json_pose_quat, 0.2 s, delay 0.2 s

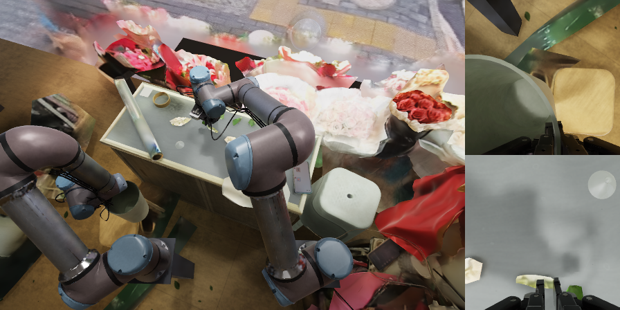R 598 126 58, 1 0 -100, 43 90 1, 12. L 273 635 -178, 1 -7 -100, -30 95 -7, 5. Camera -81 -23 1033, 46 3 -89, 2 -100 -2
{"right": {"position": [0.598, 0.126, 0.058], "rotation": [0.002, 0.221, 0.975, 0.003], "gripper": 0.012}, "left": {"position": [0.273, 0.635, -0.178], "rotation": [0.000, 0.152, -0.988, 0.034], "gripper": 0.005}}

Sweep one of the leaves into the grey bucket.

{"right": {"position": [0.625, 0.098, 0.042], "rotation": [0.001, 0.253, 0.968, 0.001]}, "left": {"position": [0.281, 0.484, -0.114], "rotation": [-0.001, 0.106, -0.994, 0.035], "gripper": 0.001}}
